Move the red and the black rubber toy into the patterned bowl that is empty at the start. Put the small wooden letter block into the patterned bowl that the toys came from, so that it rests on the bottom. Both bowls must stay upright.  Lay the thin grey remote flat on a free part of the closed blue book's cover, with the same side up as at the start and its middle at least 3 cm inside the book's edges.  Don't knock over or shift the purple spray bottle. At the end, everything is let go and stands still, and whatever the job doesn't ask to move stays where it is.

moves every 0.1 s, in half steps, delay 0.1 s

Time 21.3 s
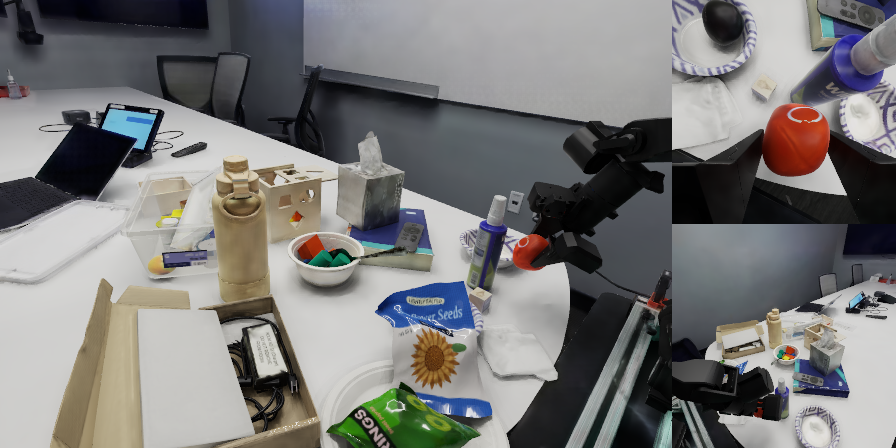C526 R584586393459587528522479595050

R389512430505482532490
R393514432499482530490
R417520449494486524490
R439528465494490516490
R472520486496496508490
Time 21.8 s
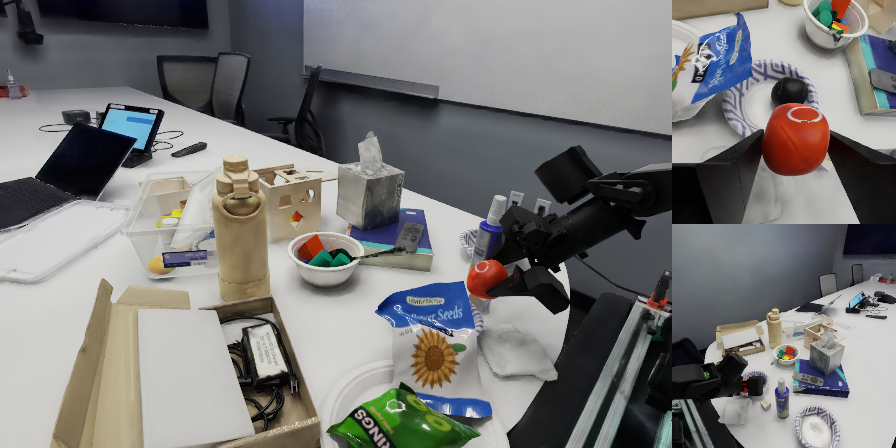C526 R562590379437575521514484598050

R490508494
hold
hold
hold
hold
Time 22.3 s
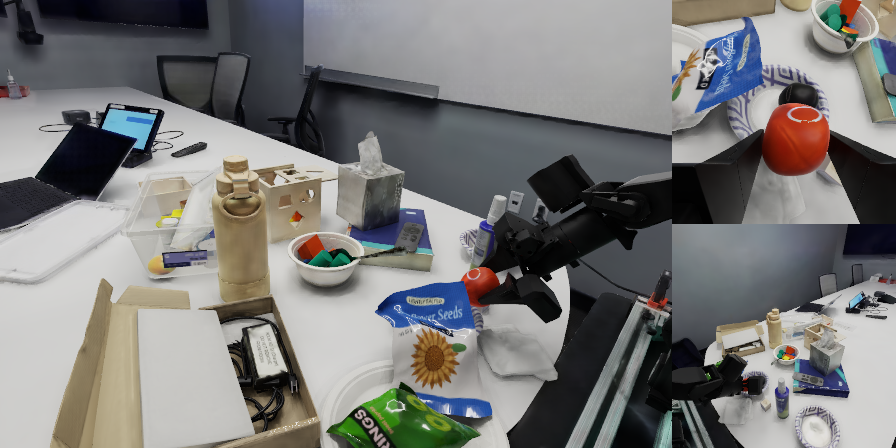C526 R560591378436574520513485598050

R490516502500496496490
R478534504500494494490
R474542504500494496490
R476544504
R482538502498498500490
R486526502
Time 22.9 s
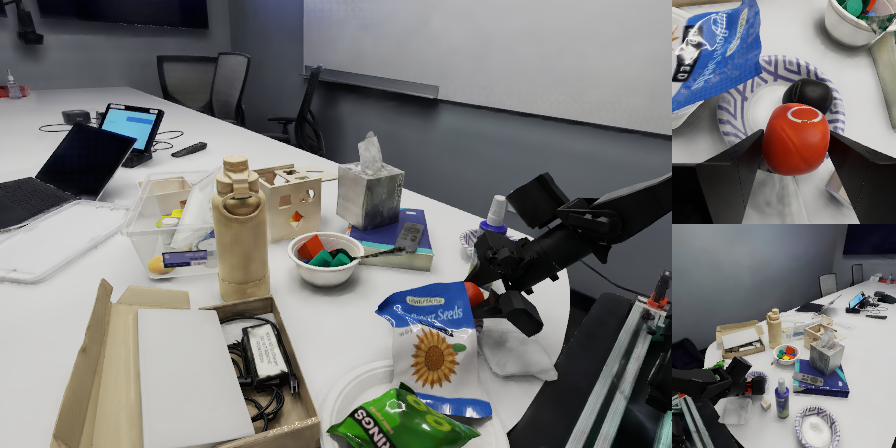C526 R555601379438576517509485598050

R494512500498500500515
R498504498498500500515
R500500500500500500514
hold
hold
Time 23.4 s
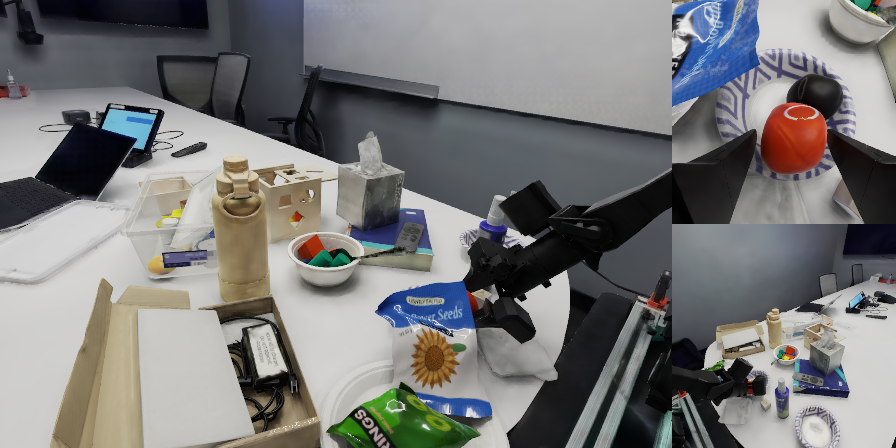C526 R554602379438576517509486599062

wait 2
R508480498
R518460496
R542448505496520498500
R564450513488540496500
R572466521482556496484
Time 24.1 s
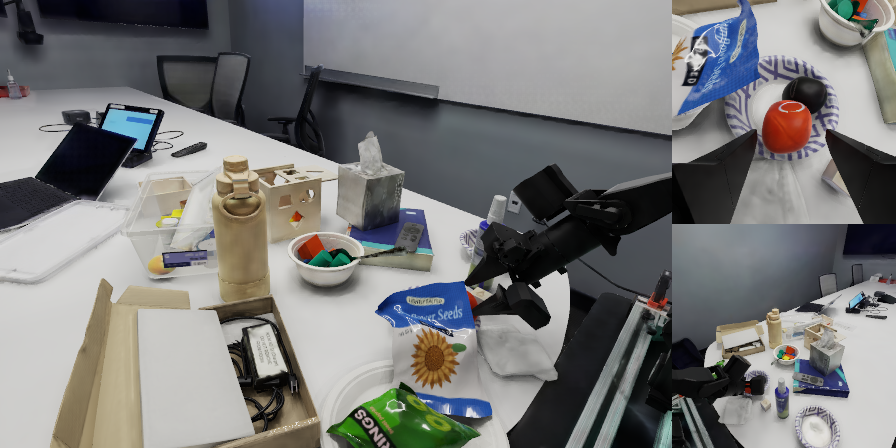C526 R562593380441578522522489597062

R568480525480562498484
R561496529482562498494
R559502533486558498506
R543516533490546498500
R529524534492536500500
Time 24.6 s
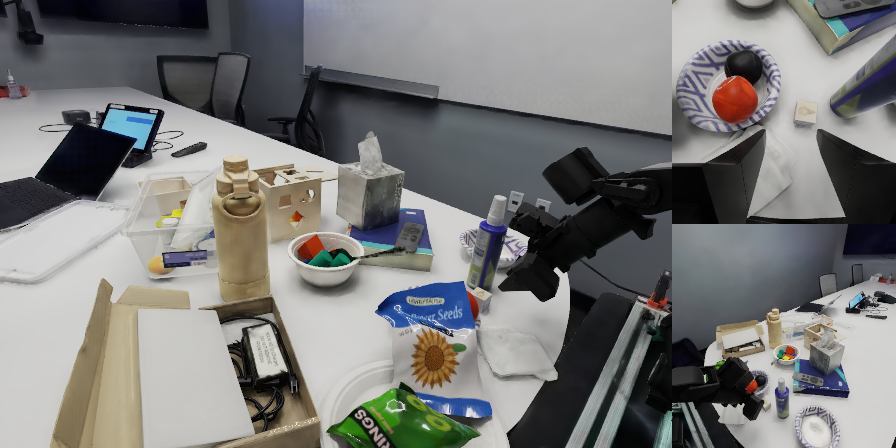C526 R577592388458583536566500575046

R512520518496518500500
R504506506
hold
hold
hold
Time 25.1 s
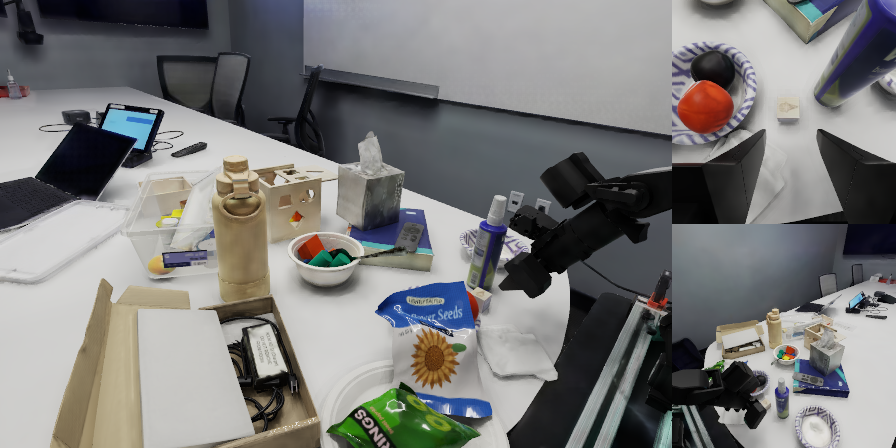C526 R578595390461584538572502570046

R492520506502504500500
R484540512506510500500
R478552520504510500500
R474554528502508500500
R476544526
R482530520
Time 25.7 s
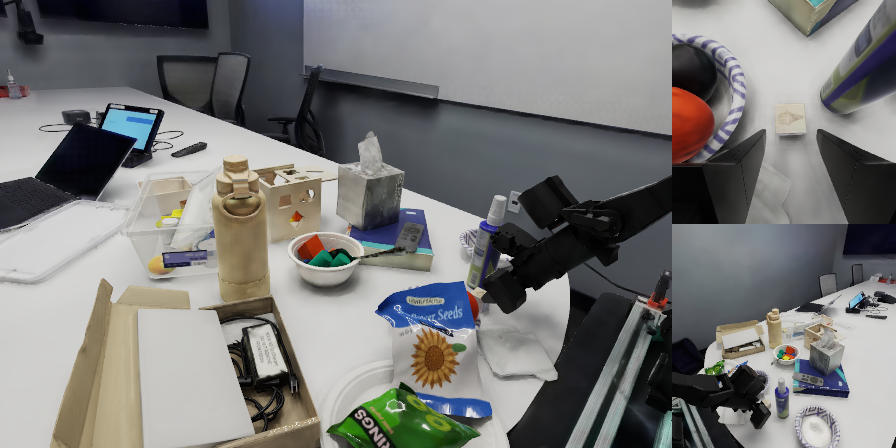C526 R573606395464583542575499566046

R488522514
R490516512
R494510506500500502460
R498504502500500502460
R498500500500498500469
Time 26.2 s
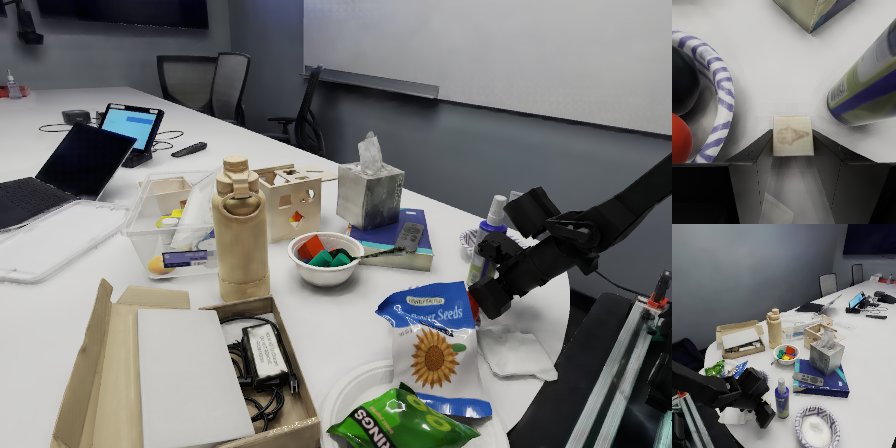C526 R571610397464583542576500565026

R500500500500500500475
R500500502500500500475
R500500500500500500475
R512478488
R524458476
R542422471502502498490
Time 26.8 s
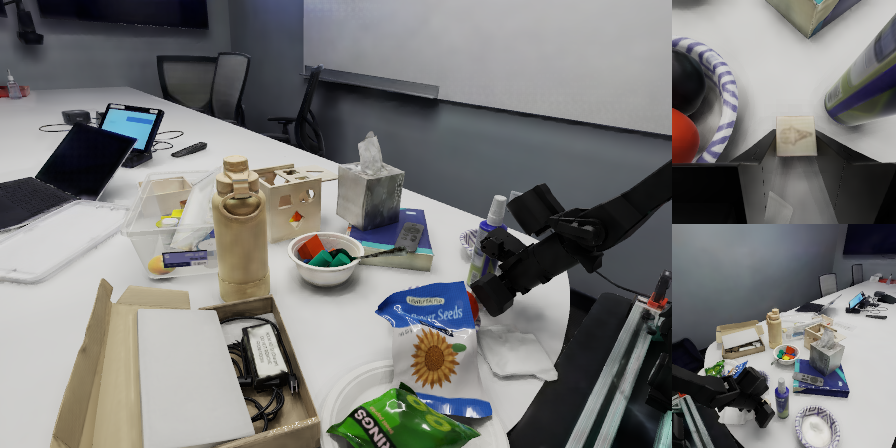C526 R573606395464583542576500565026

R555400469
R566382485504502494490
R568380499504502492490
R572382521506502490490
R573386537506502490490
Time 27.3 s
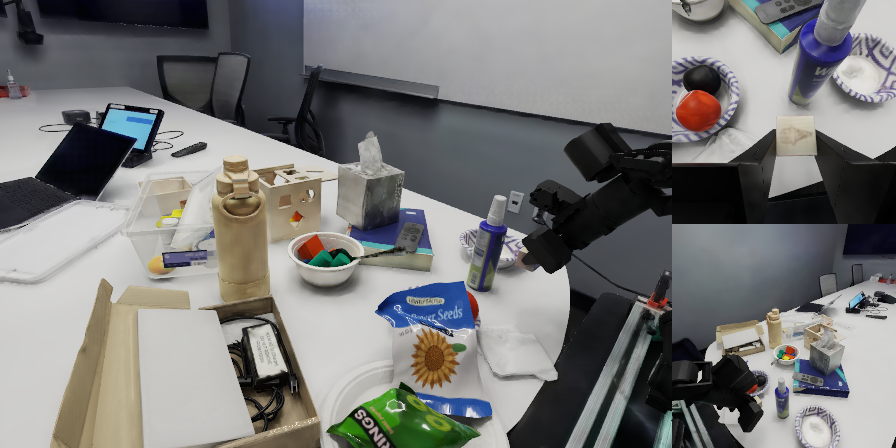C526 R589578393469584545577494564026

R575398557506504488490
R573406571506504488490
R574426589504504490490
R570438601504502492490
R556472615
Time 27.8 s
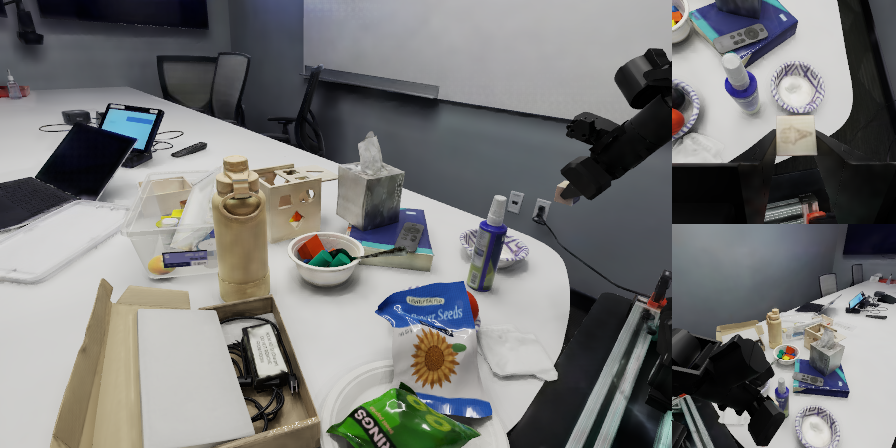C526 R607557413478584549578485561026

R544498625502500500490
R510550612498498508490
R480584592496494512490
R451610563494494514490
R441616543494496516490
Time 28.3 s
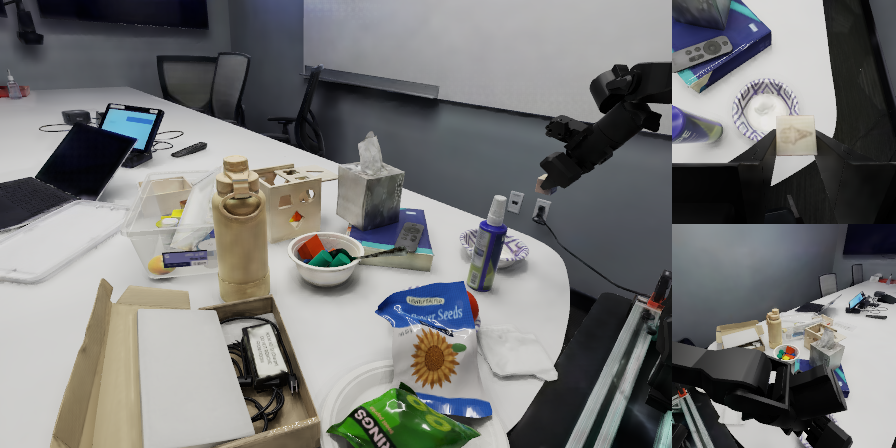C526 R608571438471583547577491563026

R438616529492496514490
R442610523494496512490
R458588519496498506490
R472570516
R488534510
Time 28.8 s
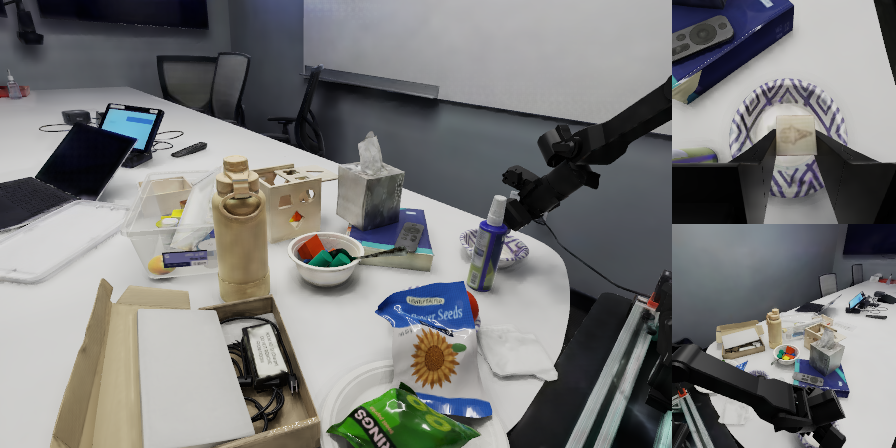C526 R595596443463583542576501565026

R498512502
hold
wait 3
R500516504500498502490
R500534508
R500544504
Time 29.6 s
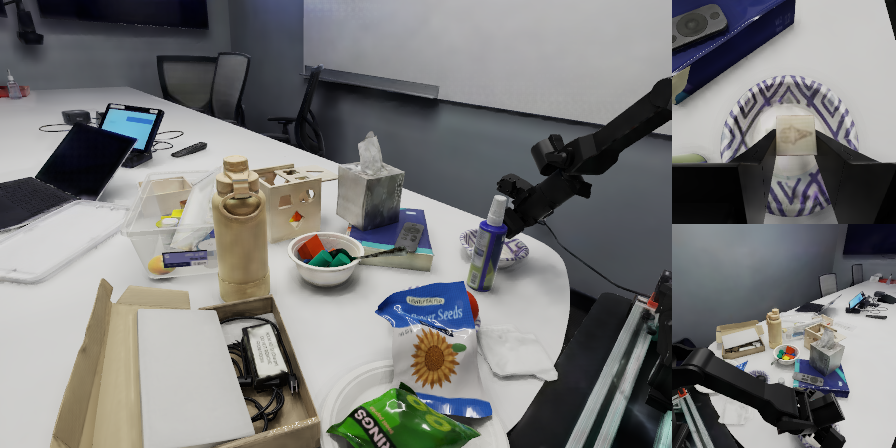C526 R595600444463583542576501565026

R500544502
R500536500
R500526500
R500512500498500502518
R500504500498500502518
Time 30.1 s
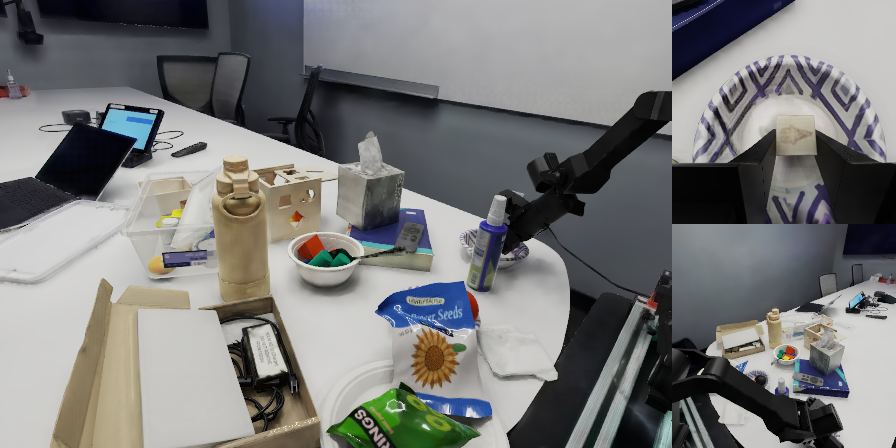C526 R595608444462583541576502565026

R498500500500498500517
hold
hold
hold
hold
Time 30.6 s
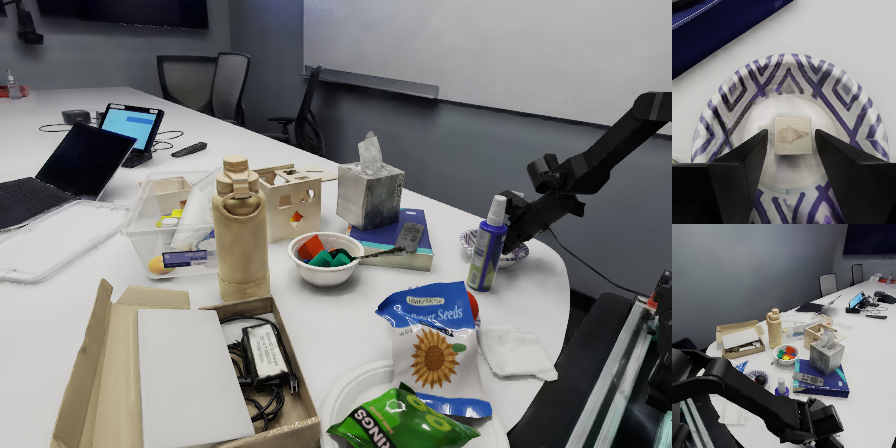C526 R595608444462583541575502566043

R504484494
R510466490
R514452494502502498500
R516448498
R516448500502500498540
R520448500502500498540
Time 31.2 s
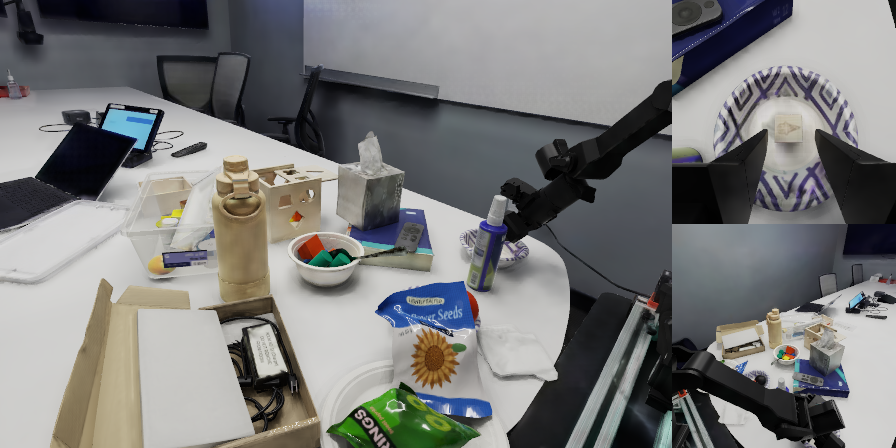C526 R598597443463583542576501565058

R514444490500500498528
R510440480500500500506
R506440476
R504442476
R500466486
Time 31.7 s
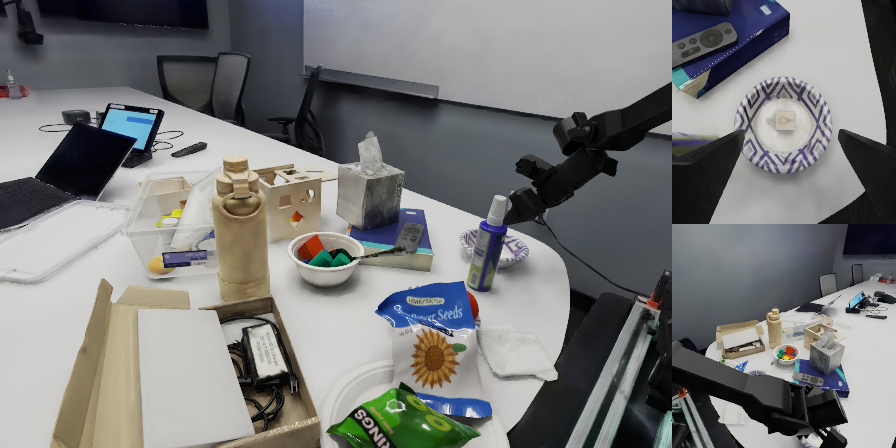C526 R600583439464583542576500565086

R500488494
hold
hold
hold
hold
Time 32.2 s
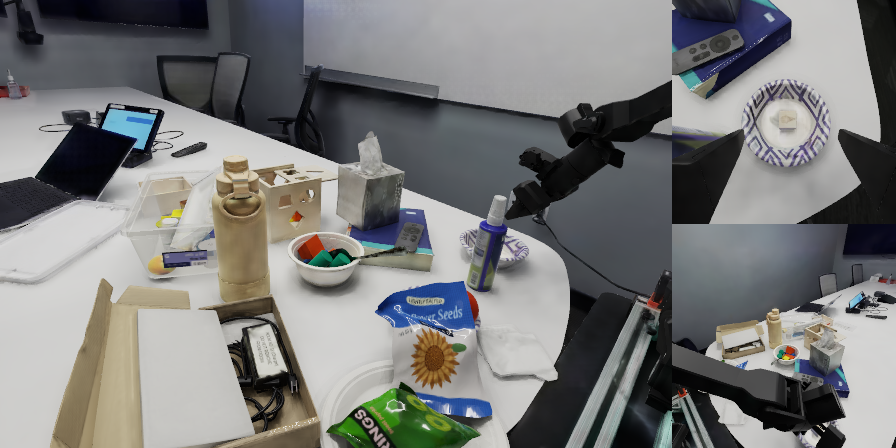C526 R600582438463583542576500565086

hold
hold
hold
hold
hold
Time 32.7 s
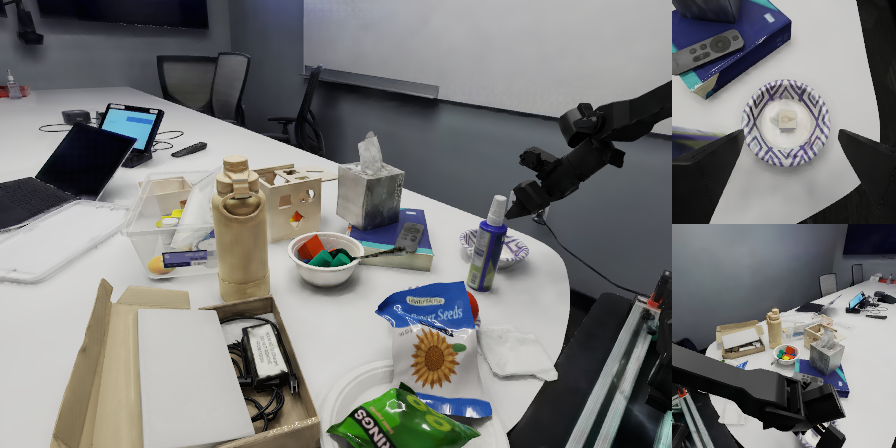C526 R600582438463583542576500565086

hold
hold
hold
hold
hold
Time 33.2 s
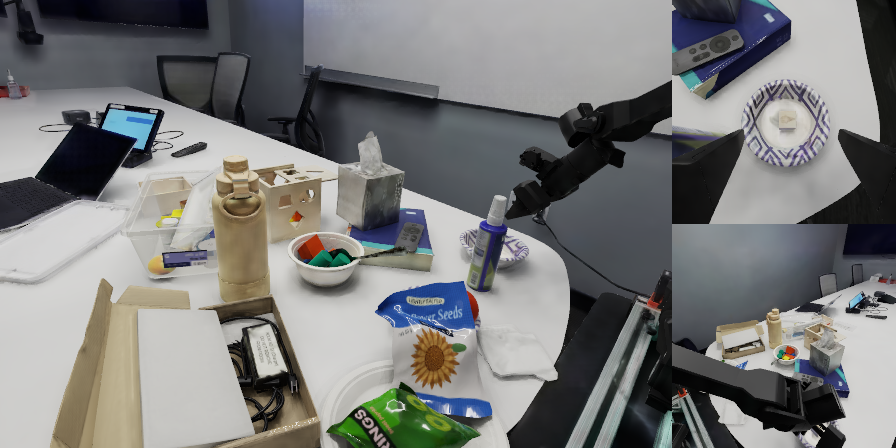C526 R600582438463583542576500565086

done
